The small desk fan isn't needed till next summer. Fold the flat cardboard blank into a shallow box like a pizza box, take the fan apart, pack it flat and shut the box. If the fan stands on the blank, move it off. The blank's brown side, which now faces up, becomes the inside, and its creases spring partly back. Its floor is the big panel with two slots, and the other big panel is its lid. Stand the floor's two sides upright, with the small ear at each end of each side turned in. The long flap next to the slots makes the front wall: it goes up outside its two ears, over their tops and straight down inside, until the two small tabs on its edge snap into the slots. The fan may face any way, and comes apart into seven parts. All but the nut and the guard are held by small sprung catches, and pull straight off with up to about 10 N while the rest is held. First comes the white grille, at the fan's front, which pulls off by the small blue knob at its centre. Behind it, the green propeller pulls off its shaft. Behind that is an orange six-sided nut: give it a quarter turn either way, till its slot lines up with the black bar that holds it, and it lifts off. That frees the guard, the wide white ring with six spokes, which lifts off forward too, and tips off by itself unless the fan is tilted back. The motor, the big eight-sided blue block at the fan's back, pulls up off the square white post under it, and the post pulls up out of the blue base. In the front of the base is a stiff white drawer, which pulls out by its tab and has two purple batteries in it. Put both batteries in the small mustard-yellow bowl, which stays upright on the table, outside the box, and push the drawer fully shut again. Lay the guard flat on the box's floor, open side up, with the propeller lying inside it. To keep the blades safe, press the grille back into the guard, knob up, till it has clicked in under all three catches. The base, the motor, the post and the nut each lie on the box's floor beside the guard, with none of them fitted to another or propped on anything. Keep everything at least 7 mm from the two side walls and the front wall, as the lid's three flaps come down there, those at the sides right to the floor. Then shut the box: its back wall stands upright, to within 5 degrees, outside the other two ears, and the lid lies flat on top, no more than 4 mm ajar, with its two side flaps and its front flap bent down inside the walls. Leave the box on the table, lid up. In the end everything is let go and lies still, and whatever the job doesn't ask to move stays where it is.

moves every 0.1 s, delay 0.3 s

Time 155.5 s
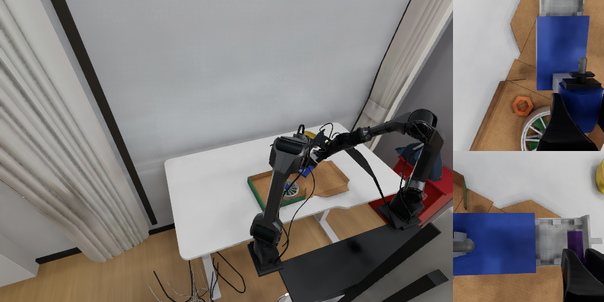C543 R615706462490584553569467565013 L591706443531590530570500429034

hold
hold
hold
R504504524497504503490
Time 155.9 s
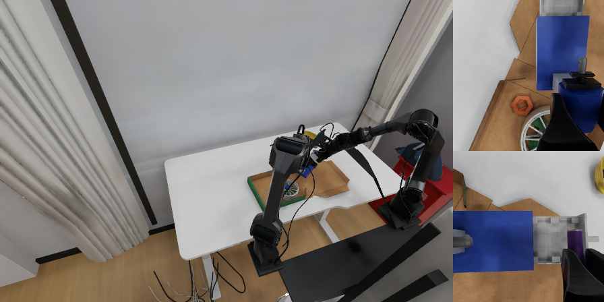C543 R616706461490584554569467565013 L591706442530591529570500429034

R508508548494509505490
R509511567492512508490
R509513573491512509490
R508513574491512510490
R510515573491512509490
R512514572491512508490
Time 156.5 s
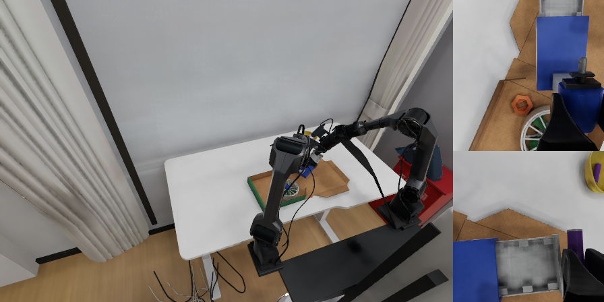C543 R619708476493587549576473559013 L591706442530591529570500429034

R513514572491512508490
R513514571490513508490
R514515570490513508490
R510521554493509506490
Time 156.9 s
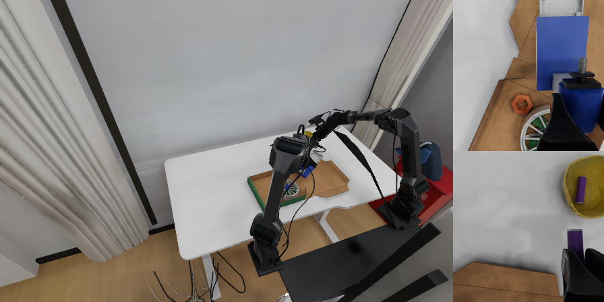C543 R622713500491591541586487549013 L590706442530591529570500429034

R506527538495506504490
R501533524498503502490
R498535518
R499527512
